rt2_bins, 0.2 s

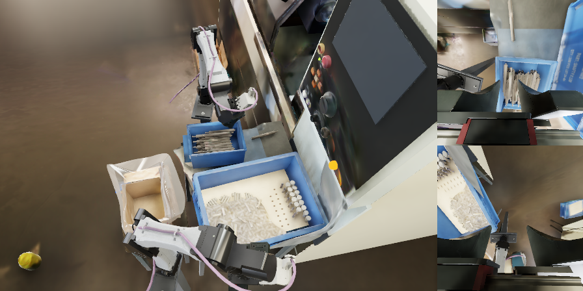R 268 -440 310, 46 0 -89, 3 -100 1, 87. L 145 189 150, 44 18 -88, 35 -94 -1, 42. Camera 216 -602 1223, -8 53 -85, 99 15 0

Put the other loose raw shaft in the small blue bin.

0 128 128 128 128 128 128 0 170 145 117 128 129 139 131
